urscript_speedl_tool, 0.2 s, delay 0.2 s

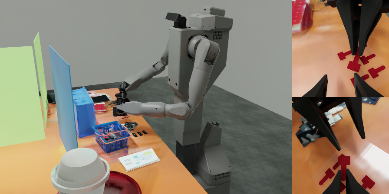R -186 829 1964, 0 62 -78, -94 27 21, 7. L -206 829 1907, -15 54 83, 99 5 14, 37. Camera 883, 0 34 94, 100 0 0

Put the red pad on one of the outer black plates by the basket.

speedl(in_tool([-0.014, 0.011, -0.004, 0.28, -0.09, -0.18]), a=5) # right
rq_move(243) # right
speedl(in_tool([-0.010, 0.017, 0.022, -0.16, 0.08, 0.06]), a=5) # left
rq_move(146) # left
